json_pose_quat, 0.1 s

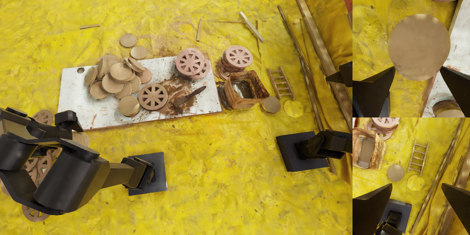R 212 -351 210, 28 8 -96, 25 -97 0, 86. L 141 529 66, 1 -5 -100, 99 13 0, 75. Camera 14 189 609, 30 -3 -95, -13 -99 -1
{"right": {"position": [0.212, -0.351, 0.210], "rotation": [0.020, -0.981, -0.125, -0.147], "gripper": 0.086}, "left": {"position": [0.141, 0.529, 0.066], "rotation": [0.020, 0.661, 0.750, -0.018], "gripper": 0.075}}

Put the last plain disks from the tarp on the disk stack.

{"left": {"position": [0.166, 0.485, 0.074], "rotation": [0.014, 0.806, 0.592, -0.012], "gripper": 0.035}}
